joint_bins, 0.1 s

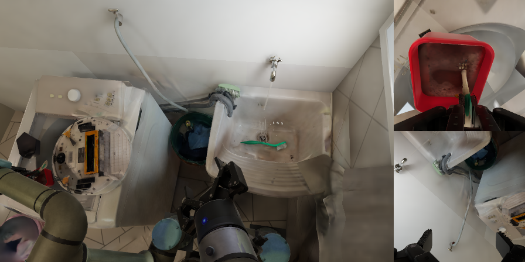R joints 87 -133 72 -77 -68 -44, 168 19 915, 68 35 -64, -65 68 -32, 88. L joints 167 -60 65 -85 -126 135, 170 846 459, 54 -27 -80, 72 64 27, 10. Camera 85 -52 1413, 34 18 -92, 13 -98 -14

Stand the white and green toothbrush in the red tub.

128 128 128 128 128 128 255 128 128 129 127 128 128 1
